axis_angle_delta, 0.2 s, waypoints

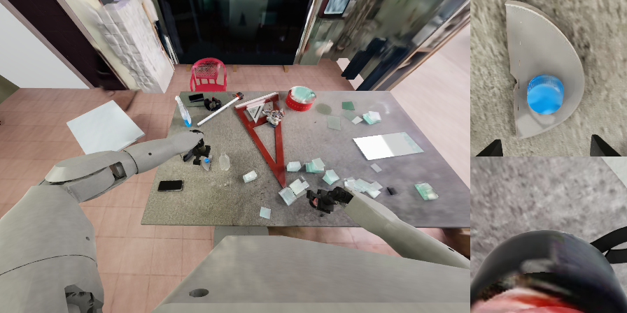R 291 -439 59, 1 0 -100, 94 -34 1, 72. L 585 268 102, 0 0 -100, 13 99 0, 49. Base. Camera 161 61 884, 47 0 -88, 0 -100 0

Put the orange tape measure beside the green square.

right position: -3.4 5.2 0.0; rotation: -0.07 0.40 0.91 1.4; gripper: 5.8
left position: 0.1 0.0 0.0; rotation: 0.03 0.74 -0.67 0.8; gripper: 5.0
base: 0.0 -0.1 0.0
